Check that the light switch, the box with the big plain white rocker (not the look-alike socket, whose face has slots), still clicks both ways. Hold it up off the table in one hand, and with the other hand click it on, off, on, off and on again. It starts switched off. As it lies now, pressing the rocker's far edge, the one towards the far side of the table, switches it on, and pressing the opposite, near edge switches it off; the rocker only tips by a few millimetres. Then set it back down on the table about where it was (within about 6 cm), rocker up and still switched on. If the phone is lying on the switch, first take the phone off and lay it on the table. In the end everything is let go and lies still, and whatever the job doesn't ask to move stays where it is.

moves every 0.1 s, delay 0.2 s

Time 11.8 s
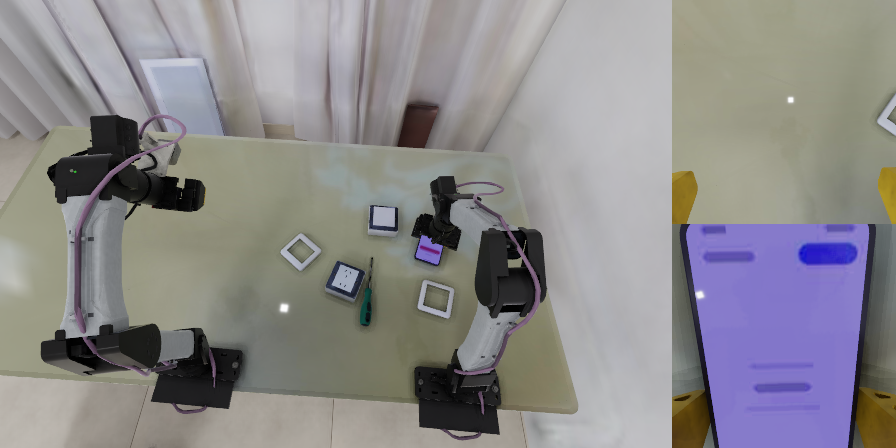C561 R575729364507598516593499464073 L418655352505587549599501489094

hold
hold
hold
R500499499500500500522
R500498499500500500522
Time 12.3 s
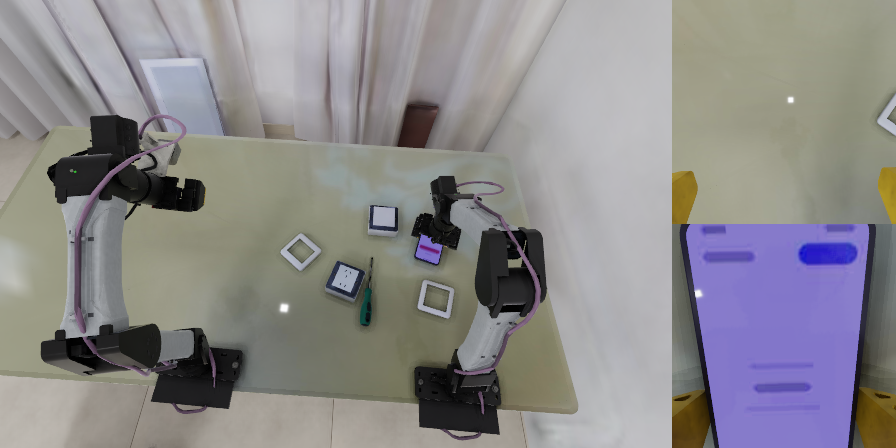C561 R575728364507598517594500465073 L418655352505587549599501489094

R500493499500500500516
R500488499
R499475499
R497463500502499499500
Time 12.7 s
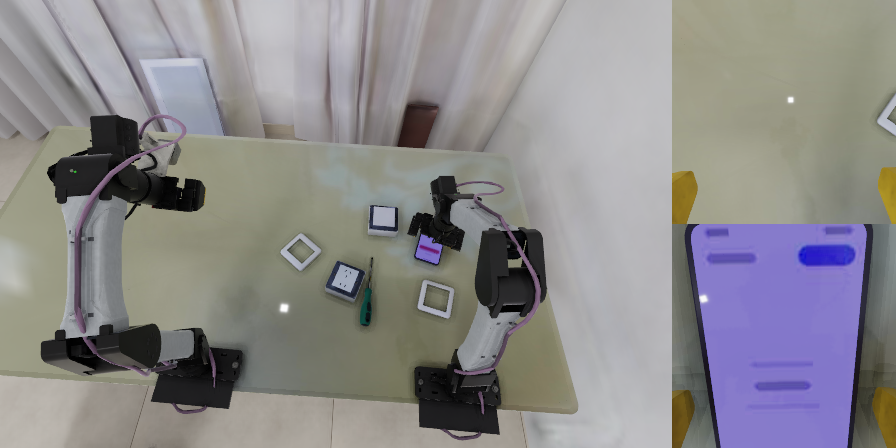C561 R575728364507598517594500465093 L418655352505587549599501489094

R489448502509498498500
R482438501515496497500
R473441501520495496500
R467451500522495495500
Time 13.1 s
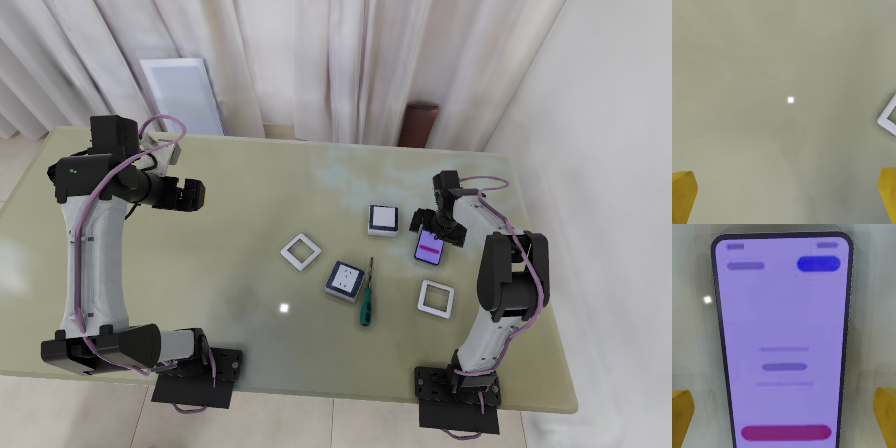C561 R574720365507598520594501465093 L418655352505587549599501489094

R465469500522496494500
R465478504523497494500
R465483509525498495500
R466483513528499496500
